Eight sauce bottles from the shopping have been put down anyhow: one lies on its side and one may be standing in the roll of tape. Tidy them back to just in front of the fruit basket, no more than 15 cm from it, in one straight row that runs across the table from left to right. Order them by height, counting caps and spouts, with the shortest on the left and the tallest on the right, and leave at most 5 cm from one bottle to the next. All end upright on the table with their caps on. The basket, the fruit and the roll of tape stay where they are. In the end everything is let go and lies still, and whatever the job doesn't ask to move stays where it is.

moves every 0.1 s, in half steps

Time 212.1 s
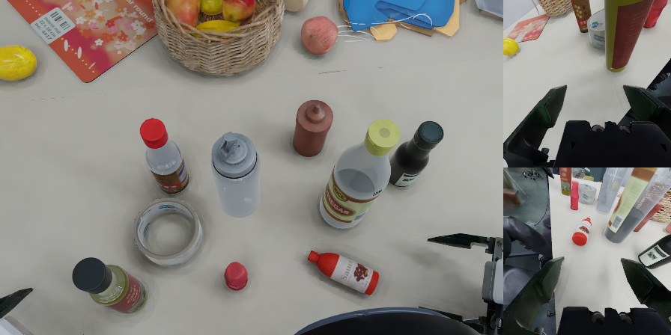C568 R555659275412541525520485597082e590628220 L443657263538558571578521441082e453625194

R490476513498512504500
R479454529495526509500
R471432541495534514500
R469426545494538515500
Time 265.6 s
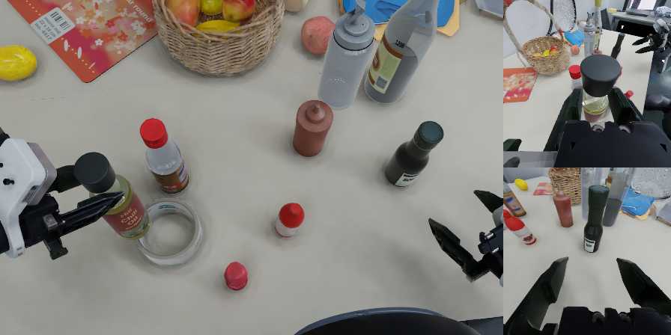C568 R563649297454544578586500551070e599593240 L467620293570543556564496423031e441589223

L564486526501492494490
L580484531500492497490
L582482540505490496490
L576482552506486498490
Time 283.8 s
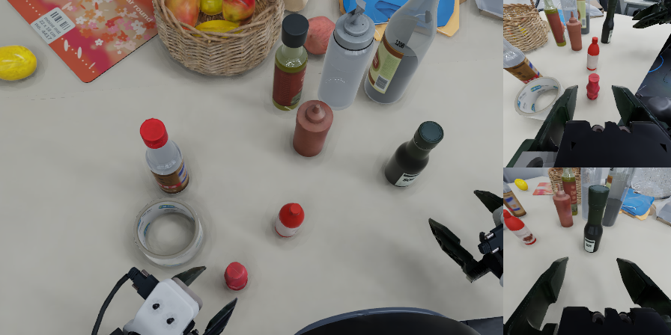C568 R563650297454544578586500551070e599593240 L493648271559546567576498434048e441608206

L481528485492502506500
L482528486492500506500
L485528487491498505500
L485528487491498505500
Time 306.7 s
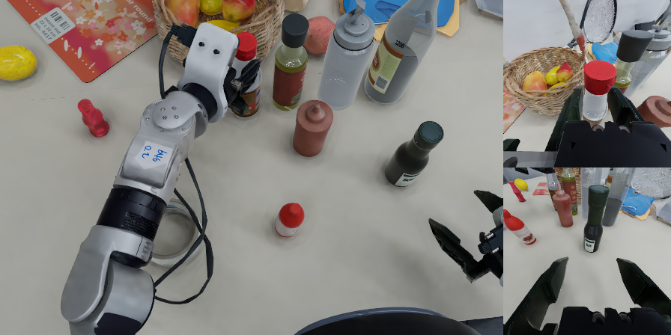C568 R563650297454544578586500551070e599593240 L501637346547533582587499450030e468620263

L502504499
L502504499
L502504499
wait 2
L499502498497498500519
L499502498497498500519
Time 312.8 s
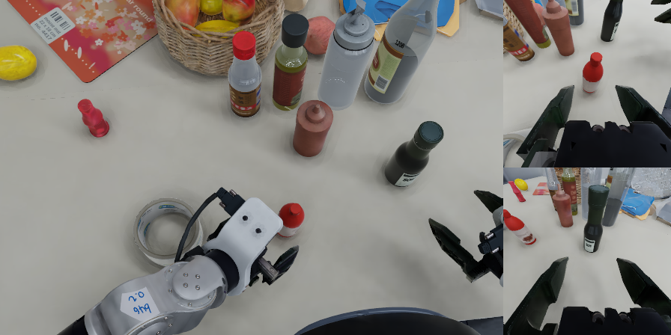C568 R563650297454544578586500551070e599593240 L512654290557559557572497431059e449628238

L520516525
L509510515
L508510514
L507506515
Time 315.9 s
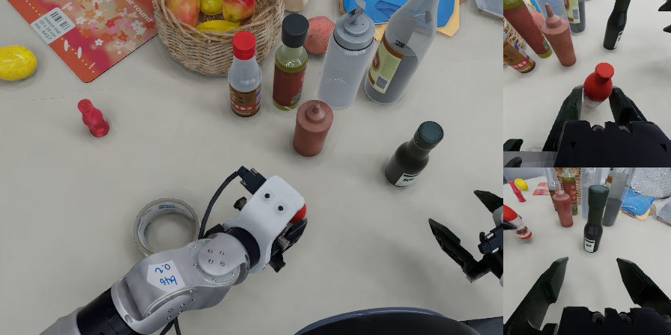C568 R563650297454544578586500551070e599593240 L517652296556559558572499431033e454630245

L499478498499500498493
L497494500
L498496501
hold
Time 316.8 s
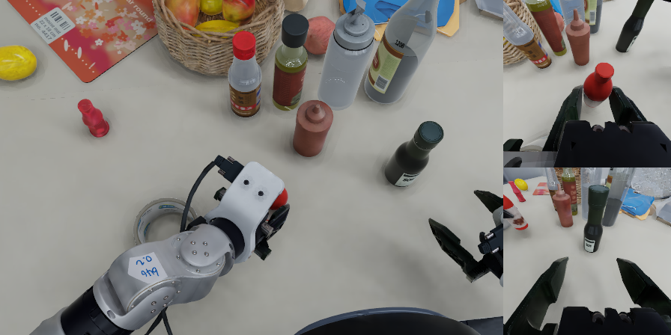C568 R563650297454544578586500551070e599593240 L509650300549559564580499440033e452628244

L433496550502464499490
L434496546500468500490
L434498546499466498490
L429498548499464498490
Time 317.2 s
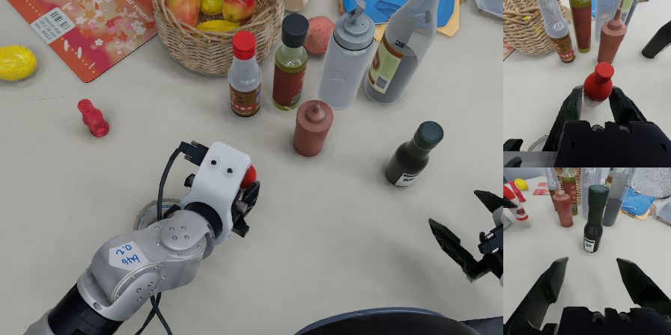C568 R563650297454544578586500551070e599593240 L499650308535560572590500456033e452628244

L438496544502468499490
L436498545500468500490
L431498549502464499490
L439498545502468499490
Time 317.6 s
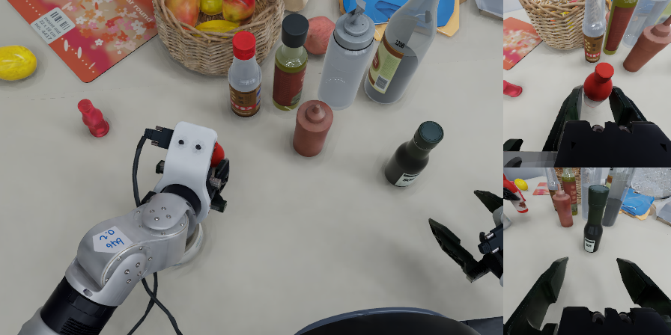C568 R563650297454544578586500551070e599593240 L488650315521560577597500474033e452628244

L439496545502466499490
L433496550503462500490
L441498541502468499490
L436500542501466502490
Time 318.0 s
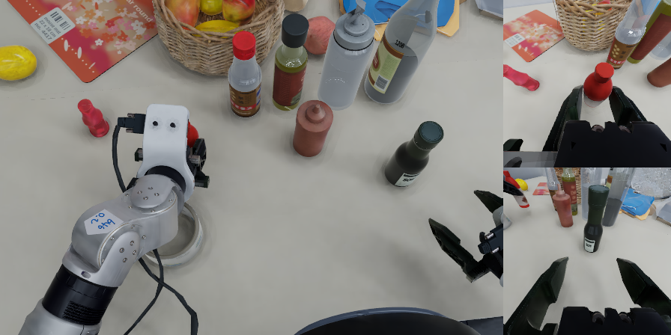C568 R563650297454544578586500551070e599593240 L479651322507560580600499492033e454628247

L430498547501462502490
L442498540501468502490
L437500539501466502490
L432500543502462503490
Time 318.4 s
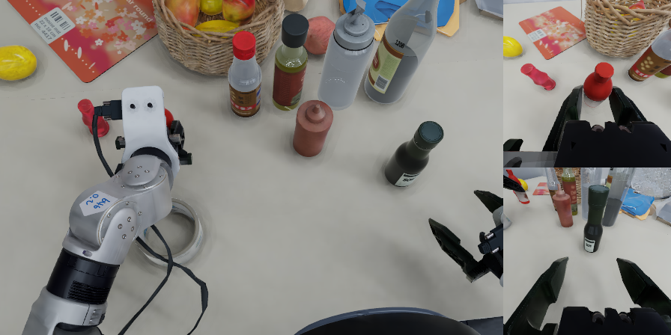C568 R563650297454544578586500551070e599593240 L469651328491560579599499511033e456627250

L446498537504470502490
L445504533501470502490
L449504532501472502490
L453502534501472502490
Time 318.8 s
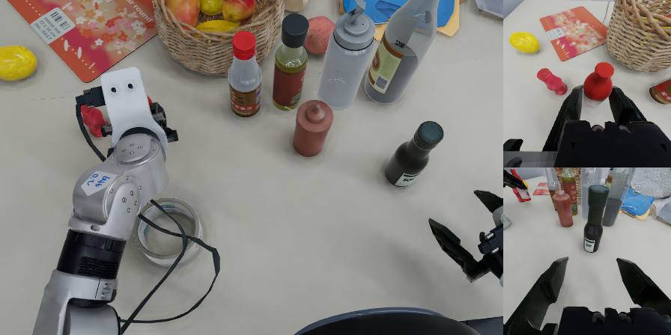C568 R563650297454544578586500551070e599593240 L461652334478560577596499528033e460626254

L460510524501478504490
L470516516501484504490
L478516514502488503490
L484512515502492503490
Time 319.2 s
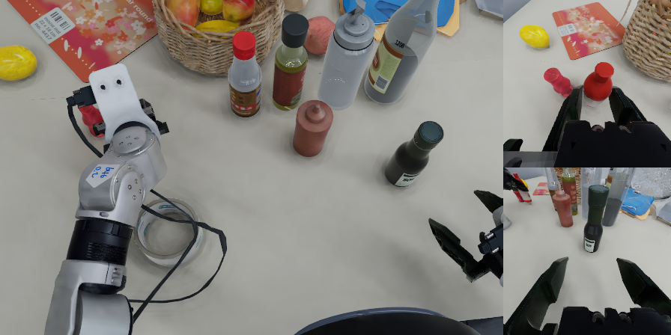C568 R563650297454544578586500551070e599593240 L456656336470561573592499539033e462625257

L491502512504496505490
L493502508
L499504506
L501510504
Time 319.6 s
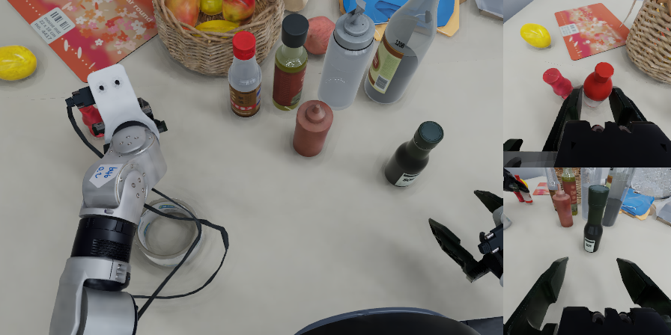C568 R563650297454544578586500551070e599593240 L455657337468560574592499540033e463626257

L501514502
L500510503
L500504503
hold
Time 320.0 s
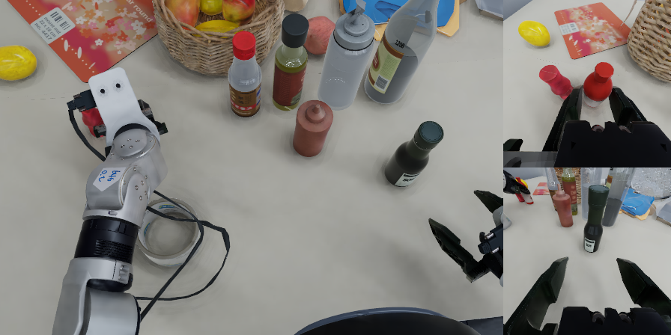C568 R563650297454544578586500551070e599593240 L455659337468559574591499540033e464626257

hold
hold
hold
hold
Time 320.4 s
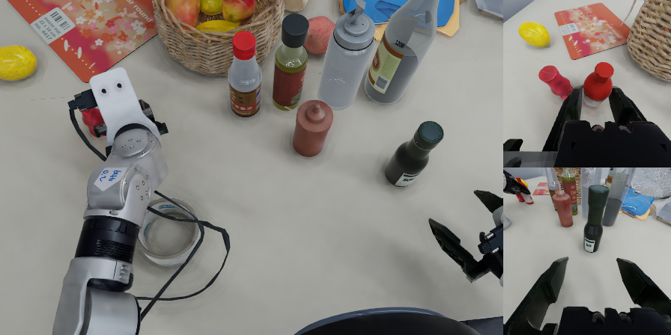C568 R563650297454544578586500551070e599593240 L455659337468559574592500540033e464626257

hold
hold
L500502500497500500514
L502502499497500500511
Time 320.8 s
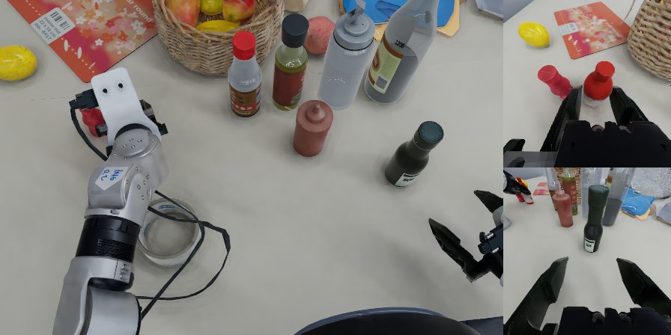C568 R563650297454544578586500551070e599593240 L455660337468560573592501540039e464626257

L500500500500500500507
L501490504
L501490504
L500494503
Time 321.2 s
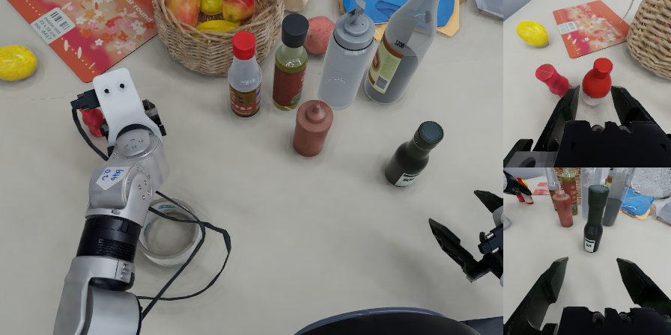C568 R563650297454544578586500551070e599593240 L455659337468559574592501539043e464626257

hold
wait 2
L505488484
L513474467
L532470463502508499500
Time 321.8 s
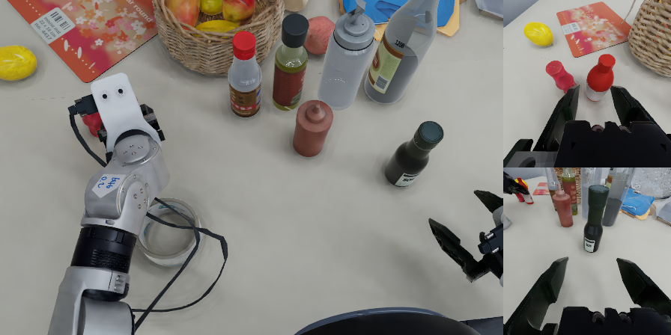C568 R563650297454544578586500551070e599593240 L456657334467559574592502540043e462628255

L549470469503514498500
L557478476506520498500
L560482479506522498500
L568484480509528498500
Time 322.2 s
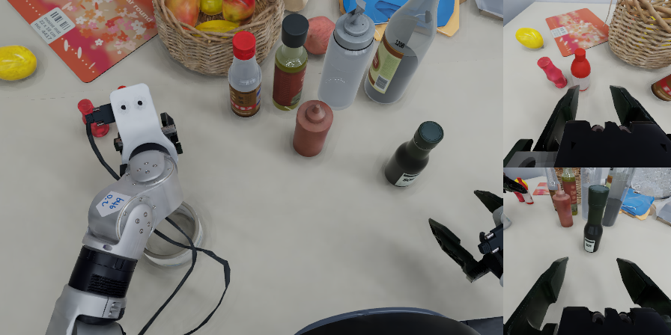C568 R563650297454544578586500551070e599593240 L465654330476556579596500529043e460631250

L580486478509532498500
L574490481507530499500
L576488481507532499500
L580490478507534499500
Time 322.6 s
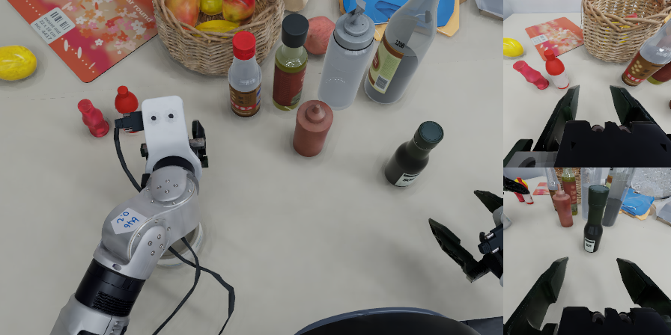C568 R563650297454544578586500551070e599593240 L477651327491552585599498512043e459632248

L572492479506530501500
L574492478507532499500
L576490477508532501500
L571492477507530499500
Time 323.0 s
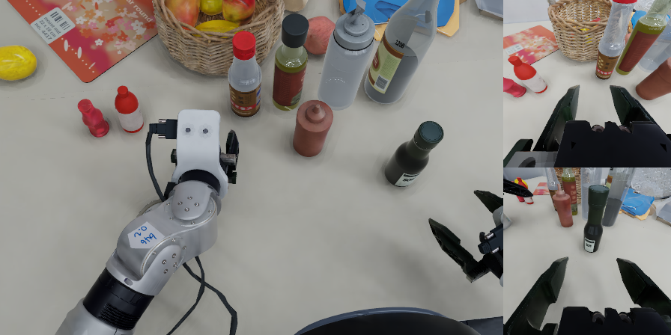C568 R563650297454544578586500551070e599593240 L490649323508548587600498493043e459633247

L571490477507530499500
L580490476507532499500
L574490478507530499500
L568490480507526499500
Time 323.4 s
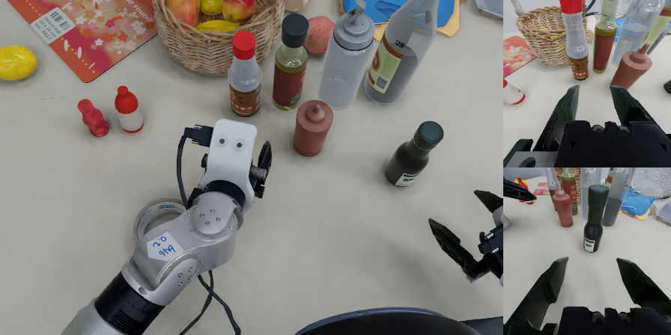C568 R563650297454544578586500551070e599593240 L502648320523545586597498475043e460634247

L556488484507522499500
L552490485506520498500
L541490488506518498500
L527494492504510499500
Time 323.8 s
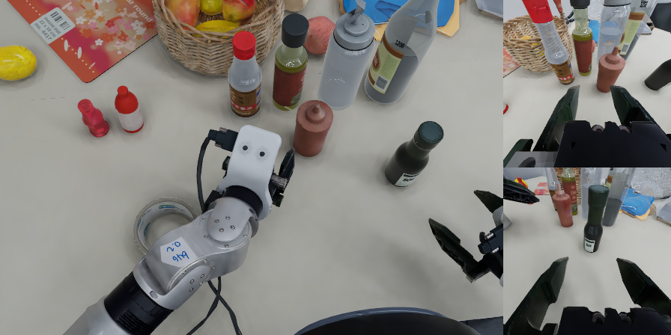C568 R563650297454544578586500551070e599593240 L510647317533542585593499465043e461634248

L521494494504508499500
L521494494502508499500
L522494496502508499500
L523494494502508499500
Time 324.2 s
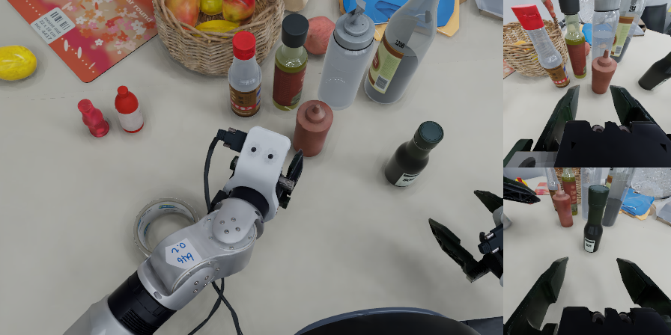C568 R563650297454544578586500551070e599593240 L513646316536541584592499461043e462634248

L522498493502508499500
L519496492503508500500
L516496495503508500500
L513494497
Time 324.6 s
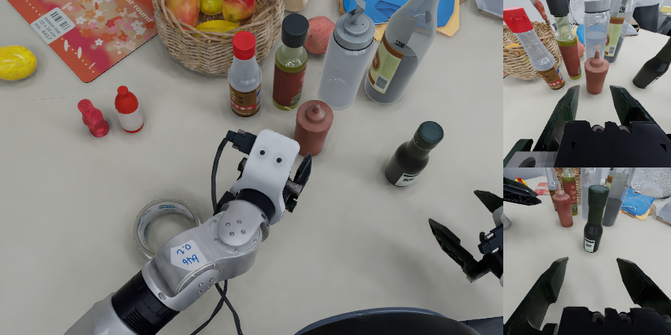C568 R563650297454544578586500551070e599593240 L516645315540540582590500457043e462634249

L507496499
L503498500
hold
hold
L509500511499500498532
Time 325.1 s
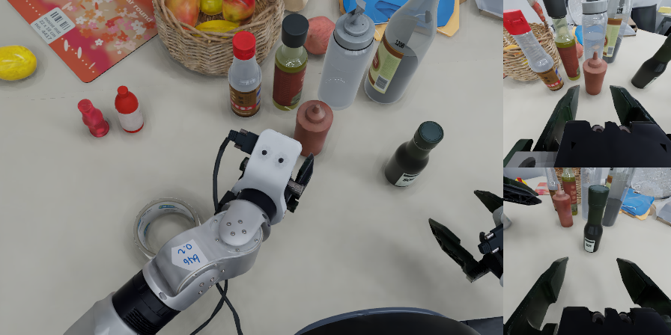C568 R563650297454544578586500551070e599593240 L516645315541540582590500456049e463634249

L513502520499500498532
L515508529500498500520
L512512529
L517514535
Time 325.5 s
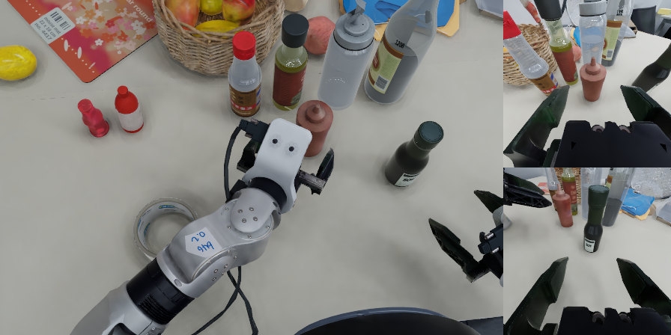C568 R563650297454544578586500551070e599593240 L520646320541539582590499456074e466633252

L517514538
L514516537
L507512522
L505512519
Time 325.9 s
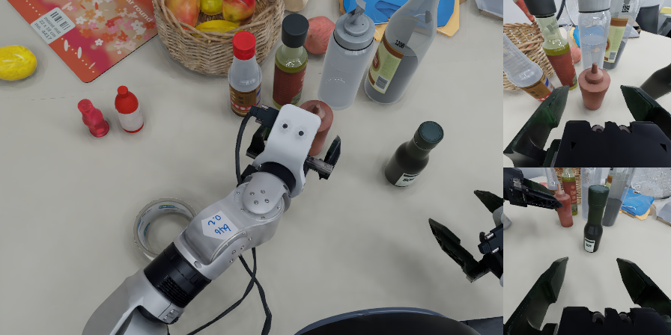C568 R563650297454544578586500551070e599593240 L522648325540540582590499456074e470633255

L508508517
L508508519
L506508518
L505508516
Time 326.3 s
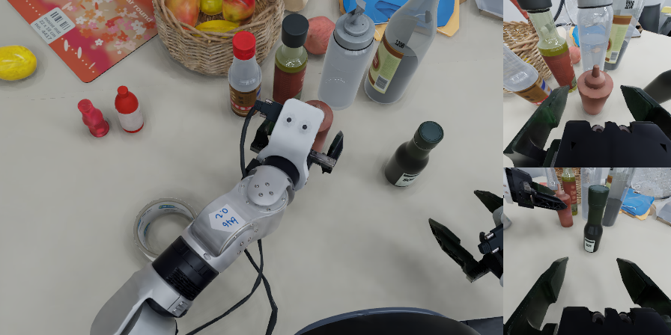C568 R563650297454544578586500551069e599593240 L523649327540540582590499456074e472632256

L507506515
L507506515
L505504509
L501502504
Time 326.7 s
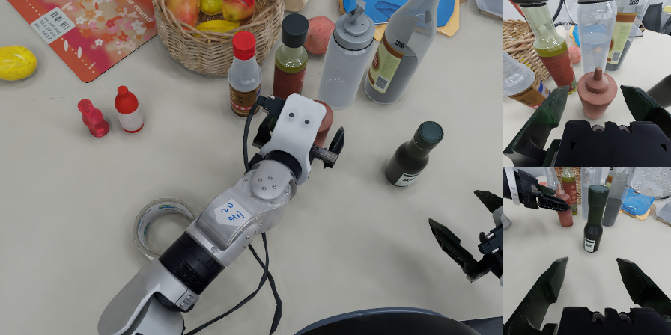C568 R563650297454544578586500551069e599593240 L524650329540540582590499457074e474632257

hold
hold
L503498500500500500493
L503498500500500500493
L503498500500500500486
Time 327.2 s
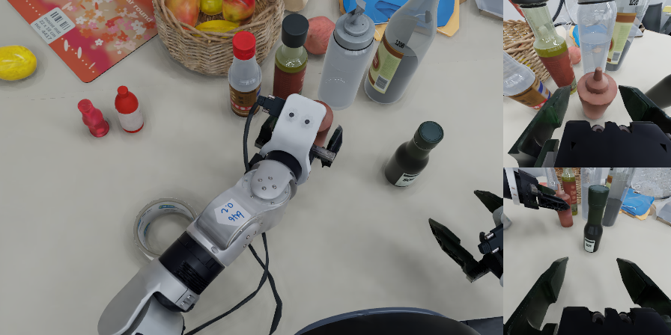C568 R563650297454544578586500551069e599593240 L524650329540540582590499456066e474632257

L503498500500500500486
L500500500500500500486
L500502500500500500486
L500490500500500500486
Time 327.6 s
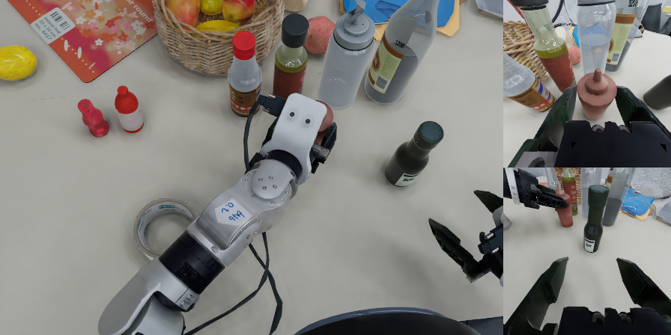C568 R563650297454544578586500551069e599593240 L524650329540540582590500456049e474631258

L500478500500500500486
L502456499499502498493
L501434502500500497493
L501442504502500496493
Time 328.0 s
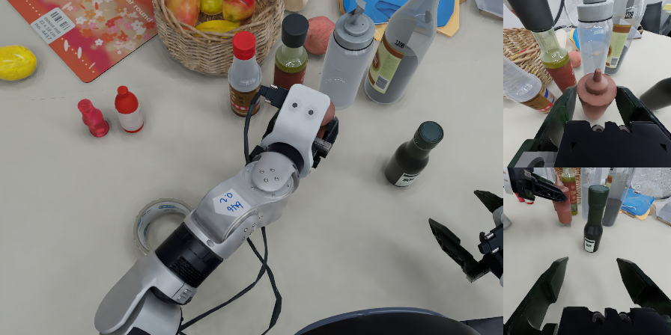C568 R563650297454544578586500551069e599593240 L524644329540541582590501456049e473630259

L503466500
L498486501
L498486501
L500486503
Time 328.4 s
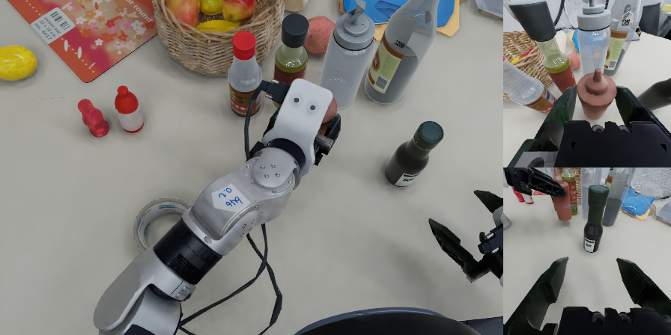C568 R563650297454544578586500551069e599593240 L524643329540542581590500455049e473629260

L500486503
L500490503
L501492502
L501494502
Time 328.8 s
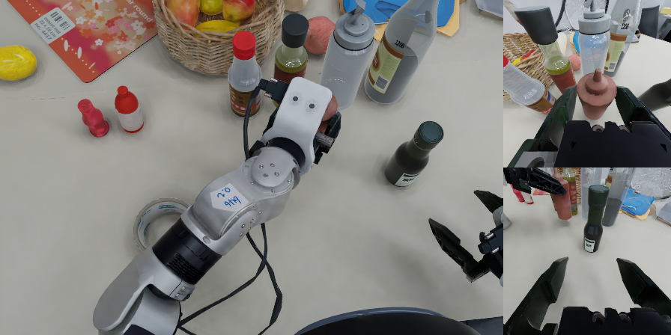C568 R563650297454544578586500551069e599593240 L524642329541541582590499456049e473629260

L501496502
hold
hold
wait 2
L469502496500490500490
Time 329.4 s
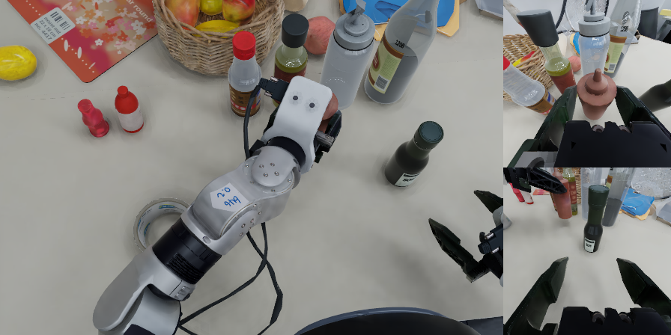C568 R563650297454544578586500551069e599593240 L524641330540540582590499456049e473629259

L439506494500480500490
L419508490500472500490
L417510491500470500490
L417504494500470500490
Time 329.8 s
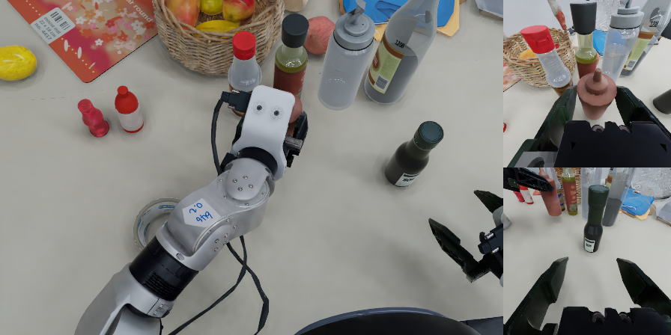C568 R563650297454544578586500551069e599593240 L511642329526540588596500471049e468631255

L422502497500472500490
L421502503498472501490
L419506507498470501490
L423508509498472501490
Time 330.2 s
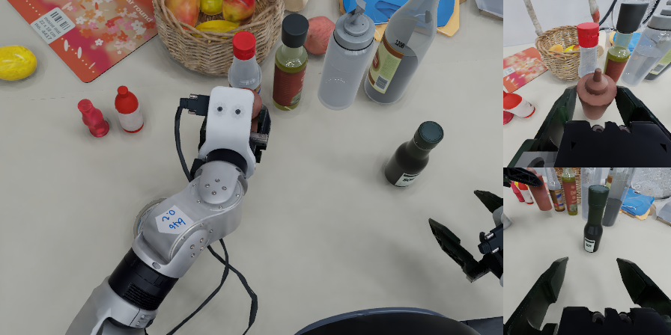C568 R563650297454544578586500551069e599593240 L497642330511539591599500488049e464632252

L422508517497470500490
L418508526497468500490
L421512526496468501490
L423508532498468501490
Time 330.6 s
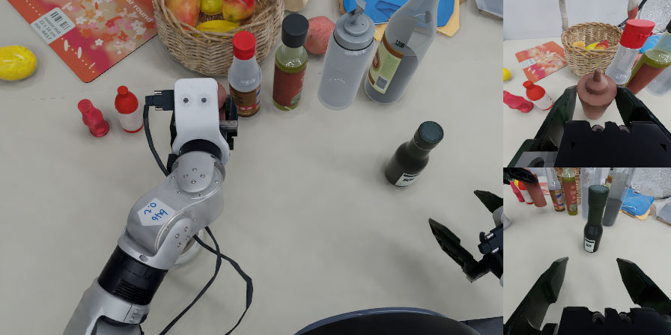C568 R563650297454544578586500551069e599593240 L485642333496540592600499505049e464632252

L425506533500468503490
L437506529500474503490
L444510523500478503490
L452512520500482503490
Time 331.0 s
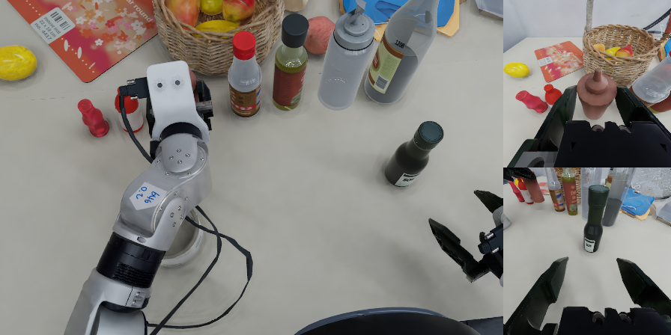C568 R563650297454544578586500551069e599593240 L475643338482540590598499520049e465630255

L467510513500488503490
L476516508498492504490
L483520508498494504490
L483524508498494504490
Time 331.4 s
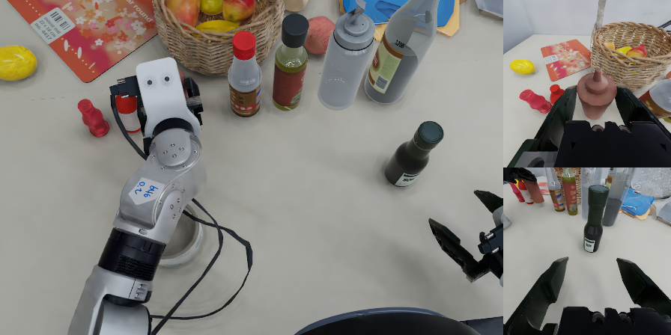C568 R563650297454544578586500551069e599593240 L471645340477540589597499526049e466630255

L487520505500494503490
L494518502
L497518500
L499522498
